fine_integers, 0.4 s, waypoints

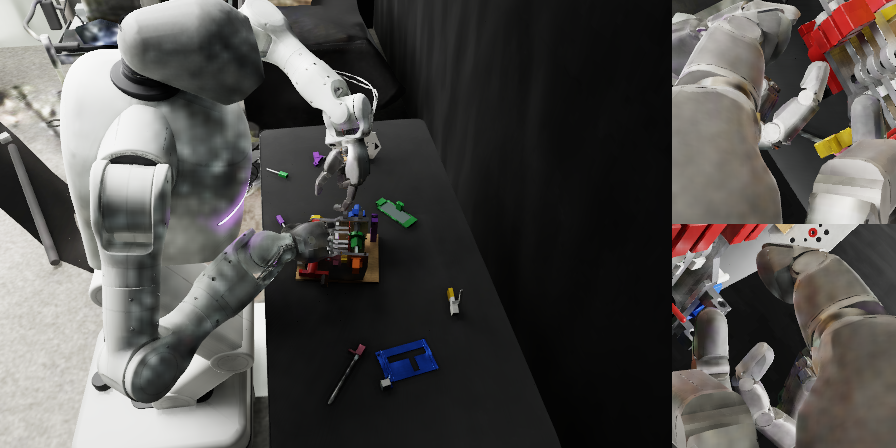R 302 7 148, 13 71 -69, -98 21 4, 28, tips -46 -76 197, -43 -112 197, -24 -78 97, -5 -82 91, 16 -87 80. L 345 74 191, -66 -20 -72, 73 -42 -55, 47, tips -50 67 199, -48 123 199, -25 77 99, -5 79 94, 14 83 85. Camera 259 -829 1058, 8 68 -73, 99 -12 0
30245,721,14795,-15242,19202,6912,2801,-4637,-7636,19729,-4338,-11165,19748,-2428,-7781,9656,-454,-8172,9143,1619,-8734,8046,34471,7409,19139,-22413,-15500,10371,4698,-4963,6710,19885,-4774,12307,19884,-2534,7680,9935,-526,7922,9403,1366,8280,8456

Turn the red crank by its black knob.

29965,-1905,17071,-15723,18626,8214,4053,-4885,-7201,19861,-4557,-11777,19914,-2429,-7781,9656,-454,-8172,9143,1616,-8739,8042,34482,7424,19169,-22417,-15528,10359,4927,-4931,6789,19871,-4729,12174,19861,-2534,7680,9935,-526,7922,9403,1366,8280,8456
